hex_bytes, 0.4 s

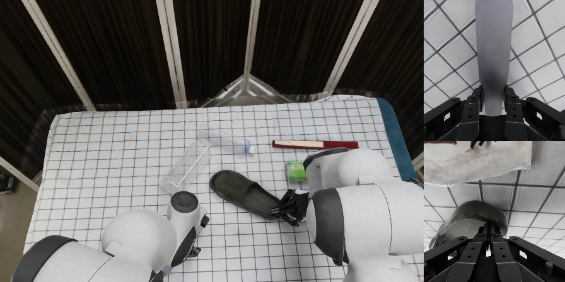R 209 1139 334, -66 75 5, 1 8 -100, 1. L -115 1132 205, -11 98 -18, 84 0 -54, 26. Camera 1172, -1 88 47, 100 1 0

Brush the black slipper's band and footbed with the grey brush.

800800800800800800FF17958065B67FB7F9801FEA
